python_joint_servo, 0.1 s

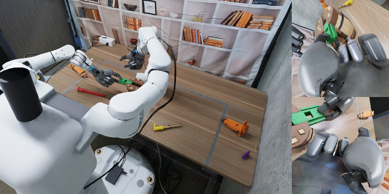R joints 26 -7 -78 -51 80 -67 6, 587 148 212, -42 81 -41, -27 32 91, 47, tips -66 -135 233, -63 -195 232, -28 -136 138, -7 -141 132, 7 -152 120. L joints 31 63 32 -106 -102 58 17, 490 110 157, 2 -100 -1, -1 1 -100, 19, tips -62 152 219, -63 183 220, -32 148 126, -15 158 120, 5 162 111. Camera -231 -439 965, 60 31 -73, 46 -89 0
right.servo_j([0.453, -0.127, -1.366, -0.891, 1.391, -1.172, 0.098])
right.gripper.move(0.047)
right.move_thumb(-0.066, -0.135, 0.233)
right.move_index(-0.063, -0.195, 0.232)
right.move_middle(-0.028, -0.136, 0.138)
right.move_ring(-0.007, -0.141, 0.132)
right.move_little(0.007, -0.152, 0.120)
left.servo_j([0.548, 1.095, 0.562, -1.843, -1.787, 1.016, 0.294])
left.gripper.move(0.019)
left.move_thumb(-0.062, 0.152, 0.219)
left.move_index(-0.063, 0.183, 0.220)
left.move_middle(-0.032, 0.148, 0.126)
left.move_ring(-0.015, 0.158, 0.120)
left.move_little(0.005, 0.162, 0.111)

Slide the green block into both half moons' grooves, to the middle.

right.gripper.move(0.050)
right.move_thumb(-0.065, -0.136, 0.233)
right.move_index(-0.063, -0.194, 0.232)
left.servo_j([0.548, 1.093, 0.562, -1.846, -1.790, 1.015, 0.299])
left.gripper.move(0.000)
